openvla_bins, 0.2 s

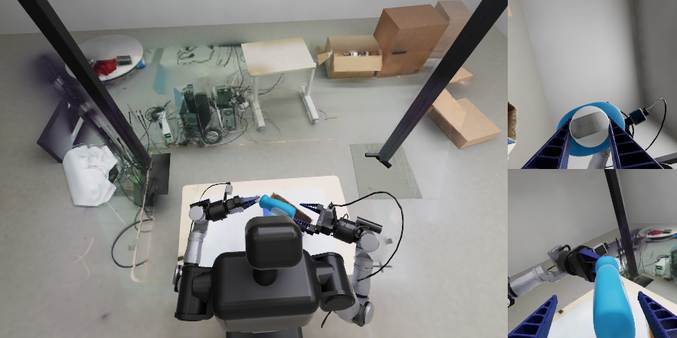R 187 179 1114, -90 -37 23, 43 -62 66, 85. L 19 137 1227, 94 -33 3, -11 -41 -91, 37. Camera 1479, 0 -53 -85

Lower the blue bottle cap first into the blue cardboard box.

128 128 128 128 128 128 208 122 132 126 109 142 112 0
